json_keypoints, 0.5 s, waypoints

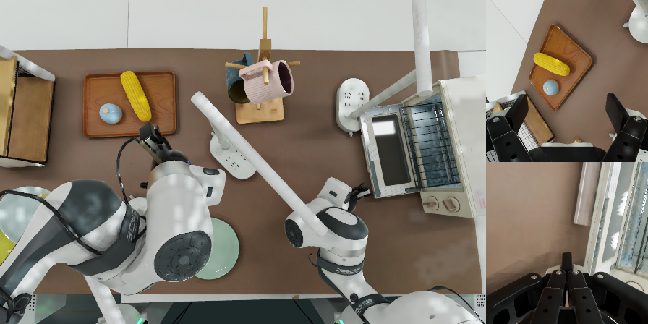R 461 -385 28, 32 -74 -59, 23 -54 81, 1. L 564 163 267, 54 29 -79, -62 -49 -61, 88. Camera 456 -6 864, 11 0 -99, -1 -100 0
{"right": {"points": [422.7, -295.4, 98.9, 458.9, -379.0, 20.1, 463.6, -390.2, 36.8]}, "left": {"points": [499.0, 128.2, 361.1, 530.9, 136.6, 233.8, 597.5, 189.7, 299.4]}}

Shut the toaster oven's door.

{"right": {"points": [429.7, -310.1, 95.3, 466.1, -393.8, 16.7, 470.7, -404.8, 33.1]}, "left": {"points": [499.0, 128.2, 361.1, 530.8, 136.6, 233.8, 597.5, 189.7, 299.4]}}
